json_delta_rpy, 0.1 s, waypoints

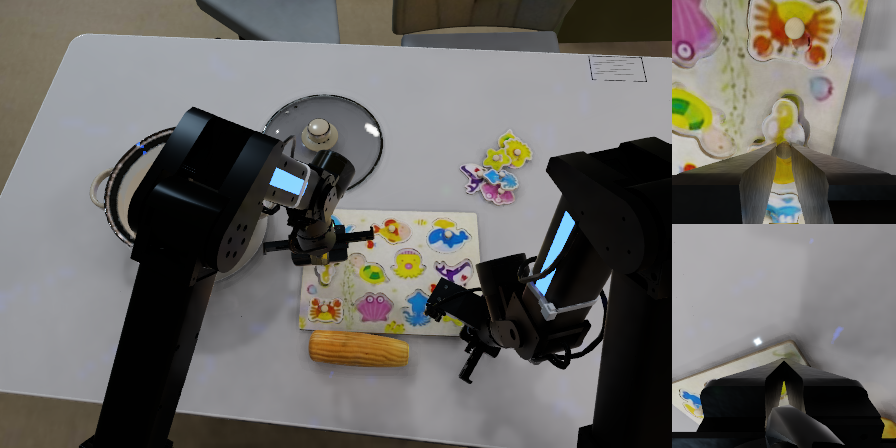R 239 -174 23, 29 10 -95, -81 55 -19, 0. L 354 64 28, 2 -4 -100, -7 100 -5, 11. Camera -1 0 850, 46 5 -89, -1 -100 -6

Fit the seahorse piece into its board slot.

{"right": {"position": {"x": -14.0, "y": -3.9, "z": -6.0}, "rotation": {"roll": -1.3, "pitch": 3.1, "yaw": 0.4}}, "left": {"position": {"x": 0.6, "y": 1.3, "z": -5.2}, "rotation": {"roll": 0.1, "pitch": 0.4, "yaw": 0.7}, "grip": 0.00}}
